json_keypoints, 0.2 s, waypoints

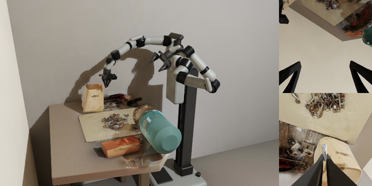R 551 -32 219, 11 7 -99, 94 32 13, 6. L 279 255 419, 79 -1 -61, -32 84 -44, 89. Camera 918 1698 806, -32 -88 -34, -94 34 0
{"right": {"points": [537.7, -40.7, 338.3, 539.2, -36.2, 217.7, 563.2, -28.0, 221.0]}, "left": {"points": [184.4, 256.3, 492.4, 261.7, 300.8, 395.2, 297.0, 208.9, 442.9]}}

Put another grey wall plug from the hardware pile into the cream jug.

{"right": {"points": [559.2, -88.3, 352.2, 569.9, -81.3, 232.5, 588.7, -75.6, 236.1]}, "left": {"points": [184.4, 256.3, 492.5, 261.7, 300.7, 395.4, 297.0, 208.9, 443.0]}}
